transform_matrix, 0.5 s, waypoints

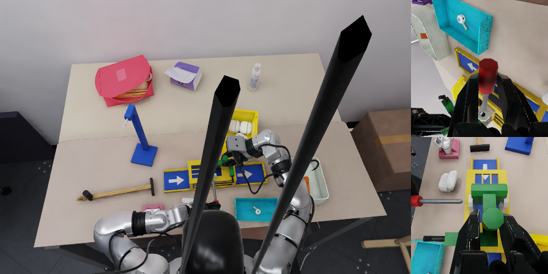R 345 -62 148, -4 72 -69, 100 5 0, 18. L 207 -31 94, 28 -67 -69, -2 71 -70, 18. Camera -49 21 1004, 49 -3 -87, -5 -100 1
right matrix: -0.037 0.999 -0.040 0.345 0.693 0.054 0.719 -0.062 0.720 -0.001 -0.694 0.148; gripper: 0.018
left matrix: -0.960 -0.025 0.278 0.207 -0.212 0.715 -0.667 -0.031 -0.182 -0.699 -0.691 0.094; gripper: 0.018

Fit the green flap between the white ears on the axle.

right matrix: -0.034 0.999 -0.036 0.346 0.703 0.049 0.710 -0.061 0.711 -0.001 -0.703 0.123; gripper: 0.005
left matrix: -0.961 -0.031 0.276 0.214 -0.217 0.707 -0.673 -0.031 -0.174 -0.706 -0.686 0.095; gripper: 0.003
